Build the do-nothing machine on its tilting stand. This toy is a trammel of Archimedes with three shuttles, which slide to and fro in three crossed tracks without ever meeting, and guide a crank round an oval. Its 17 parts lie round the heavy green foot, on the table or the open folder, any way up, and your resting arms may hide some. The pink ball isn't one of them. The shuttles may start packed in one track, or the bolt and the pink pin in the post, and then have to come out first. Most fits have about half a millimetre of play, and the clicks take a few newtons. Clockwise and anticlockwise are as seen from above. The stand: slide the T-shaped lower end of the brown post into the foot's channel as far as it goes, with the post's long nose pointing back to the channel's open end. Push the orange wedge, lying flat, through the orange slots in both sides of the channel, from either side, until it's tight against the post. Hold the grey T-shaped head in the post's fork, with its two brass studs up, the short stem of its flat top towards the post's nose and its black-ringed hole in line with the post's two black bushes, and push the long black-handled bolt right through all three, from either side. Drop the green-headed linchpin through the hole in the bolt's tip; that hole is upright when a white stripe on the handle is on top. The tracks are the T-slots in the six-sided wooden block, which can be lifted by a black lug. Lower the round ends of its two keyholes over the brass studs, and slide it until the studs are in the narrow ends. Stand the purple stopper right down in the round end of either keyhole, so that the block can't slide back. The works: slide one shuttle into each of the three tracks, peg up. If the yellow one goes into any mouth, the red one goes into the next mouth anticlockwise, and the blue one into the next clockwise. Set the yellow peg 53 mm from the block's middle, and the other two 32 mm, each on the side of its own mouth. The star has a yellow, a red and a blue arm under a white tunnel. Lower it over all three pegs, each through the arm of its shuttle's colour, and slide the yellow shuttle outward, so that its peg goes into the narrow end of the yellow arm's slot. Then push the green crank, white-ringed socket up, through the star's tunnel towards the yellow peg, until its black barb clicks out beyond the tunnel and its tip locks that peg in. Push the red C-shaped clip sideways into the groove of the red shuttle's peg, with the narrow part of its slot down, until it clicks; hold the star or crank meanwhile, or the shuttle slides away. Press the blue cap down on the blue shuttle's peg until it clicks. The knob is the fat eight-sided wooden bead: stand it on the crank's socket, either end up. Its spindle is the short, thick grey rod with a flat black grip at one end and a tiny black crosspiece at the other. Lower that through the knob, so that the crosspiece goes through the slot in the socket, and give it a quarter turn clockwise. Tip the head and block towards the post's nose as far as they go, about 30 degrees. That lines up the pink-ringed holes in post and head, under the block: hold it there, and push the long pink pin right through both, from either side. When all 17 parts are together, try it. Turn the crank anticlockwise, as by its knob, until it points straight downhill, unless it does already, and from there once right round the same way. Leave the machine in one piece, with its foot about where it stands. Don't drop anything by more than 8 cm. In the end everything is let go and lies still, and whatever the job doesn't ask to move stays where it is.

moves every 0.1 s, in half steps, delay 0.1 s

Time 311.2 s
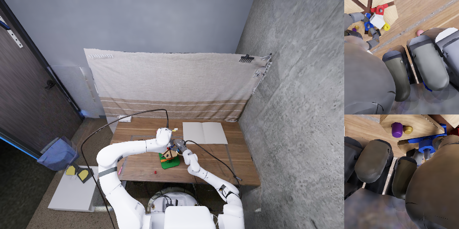C548 R504782407443580518480508402018e599757306 L498736391494597479475519595092e426662321

R500500500500500500514
R500500500500500500513
R500500500500500500511
hold
hold
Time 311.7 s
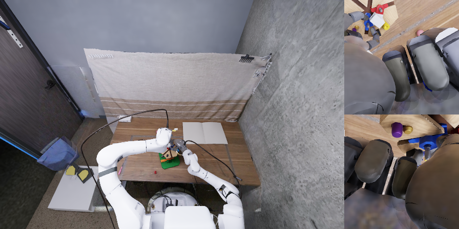C548 R504782407443580518480508402026e599757306 L498736391494597479475519595092e426662321

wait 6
R504480498
R508458498
R514442501504500498500
R519440506508500498500
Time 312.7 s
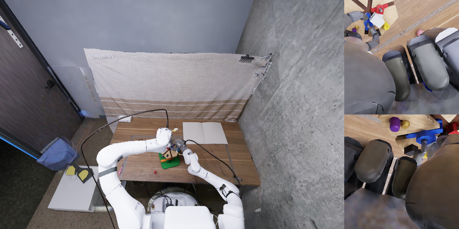C548 R504777406443581517481508402026e601756307 L498736391494597479475519595092e426662321

R521452505515496494500
R524464503522494490500
R524476503530490488500
R521488498534488487500
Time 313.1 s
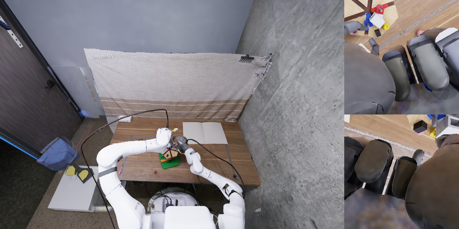C548 R507767407446580528486524404026e606753306 L498736391494597479475519595092e426662321

R520500496532486483500
R518502495530486484500
R518500500530486484500
R518500500530484484500
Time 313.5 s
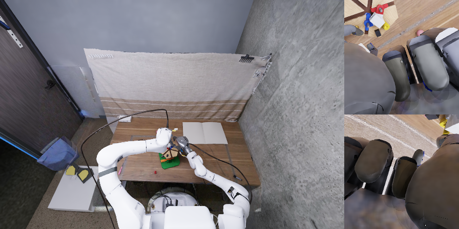C548 R509764407450576541499547412026e613752302 L498736391494597479475519595092e426662321

R516502500529484482500
R519502501531484481500
R514502501529482482500
R514502501528482480500
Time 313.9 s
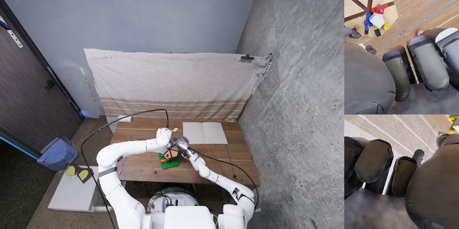C548 R510763406452571551516564425026e619748299 L498736391494597479475519595092e426662321

R514500504528482480500
R512498505528482480500
R513500507527480479500
R510498506525480480500
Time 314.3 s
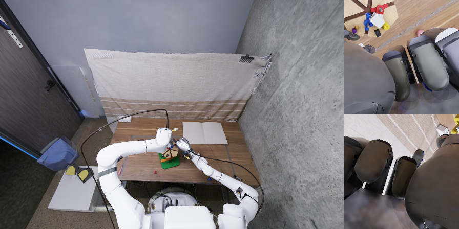C548 R510762405453566558535574443026e623744299 L498736391494597479475519595092e426662321

R511498508524480478500
R508498507524480478500
R507496510524478476500
R505496509522478477500
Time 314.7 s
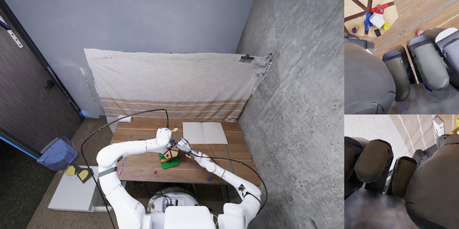C548 R510762405453563561554576463026e625739302 L498736391494597479475519595092e426662321

R504494512521478475500
R503494510521478475500
R501492511518478474500
R498494510517478473500
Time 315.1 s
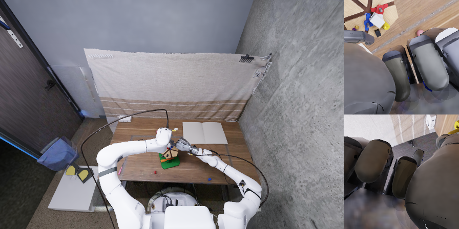C548 R510763405454563562571568484026e625734307 L498736391494597479475519595092e426662321

R493492508517478473500
R489490508514478472500
R486492508512478471500
R486490508512478471500
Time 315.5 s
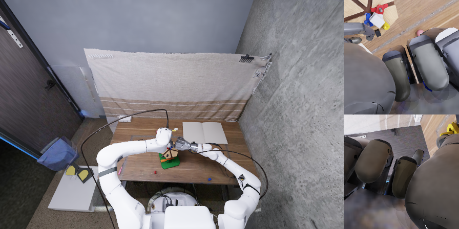C548 R508764405457567561585553502026e623728314 L498736391494597479475519595092e426662321

R484490508511478469500
R481492508507480467500
R475490509505482468500
R472490506504482466500
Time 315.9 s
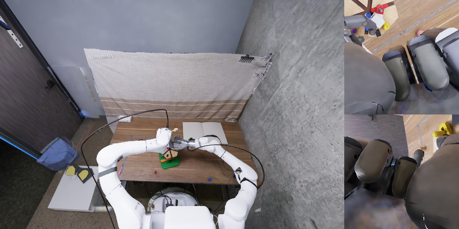C548 R505766405465574558593531517026e617721323 L498736391494597479475519595092e426662321

R469496505504484464500
R464496505502486465500
R464502508500490470500
R469506510499494478500
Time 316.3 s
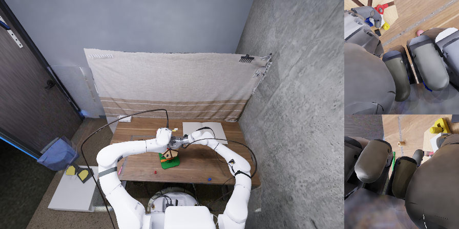C548 R500768406478581555596509526026e606713332 L498736391494597479475519595092e426662321

R478508510499496485500
R488508511501498493500
R492508511
R494512510
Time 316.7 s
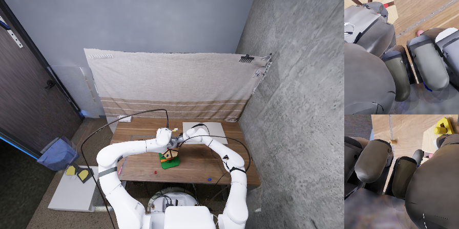C548 R497770407482582554596502528026e599709336 L498736391494597479475519595092e426662321

R496512509499500498500
R495514507
R496512509
R498508508
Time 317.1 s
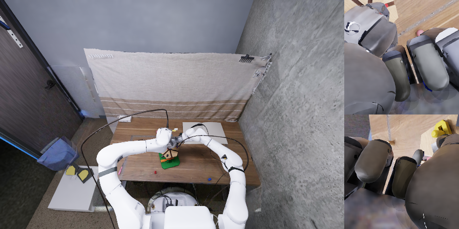C548 R496773409483583554596502528026e597710337 L498736391494597479475519595092e426662321

R498504505
hold
hold
hold
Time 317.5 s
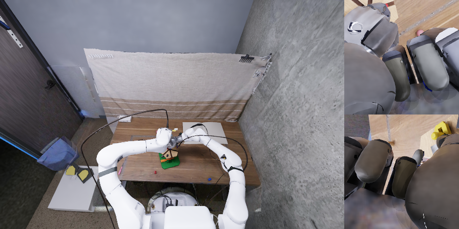C548 R496773409483583554596502528026e596710337 L498736391494597479475519595092e426662321

hold
R499510507
R499516512502500499500
R500516509
R497514506
R498514508
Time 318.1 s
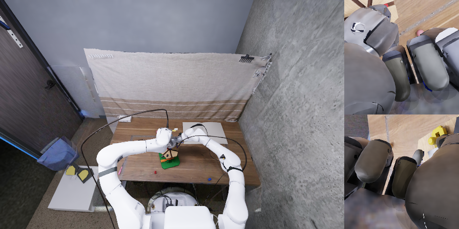C548 R496776411483582554596501528026e594711337 L498736391494597479475519595092e426662321

R498514508
R500510504
R497508504
R497510506
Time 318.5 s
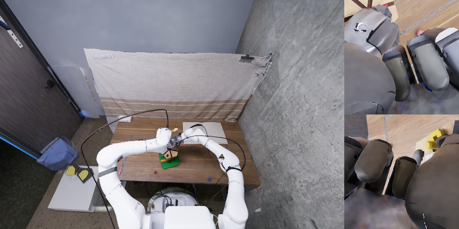C548 R496778413483582554596501528026e593711337 L498736391494597479475519595092e426662321

R497512506
R499508503
hold
hold
